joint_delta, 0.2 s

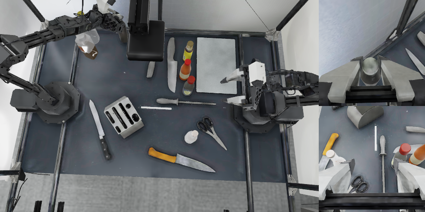R joints 0 -64 50 -2 48 2, 1 -244 298, -1 81 -58, 100 1 0, 62. L joints 52 -5 32 8 10 -6, 364 182 198, 63 -49 -60, -62 -79 -2, 23. Camera -267 -27 1037, 26 1 -96, 5 -100 0

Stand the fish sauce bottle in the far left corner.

L499503514488471506477
